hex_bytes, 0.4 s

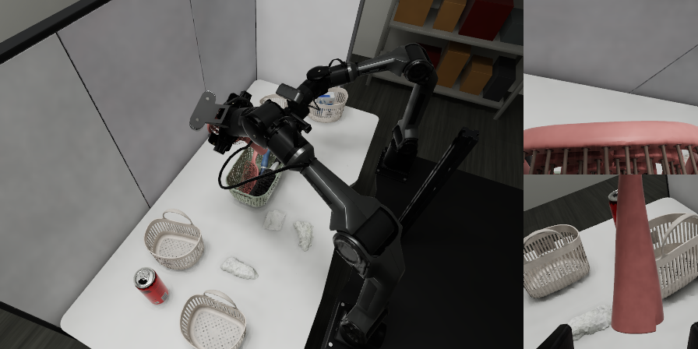R 32 615 609, -66 30 -68, -66 18 73, 50. L -98 506 549, -49 59 64, 42 -49 77, 71. Camera 897, 0 79 61, 100 0 0

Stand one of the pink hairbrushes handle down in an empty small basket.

7AD83159F70F7657998069A47797778308CC856B05
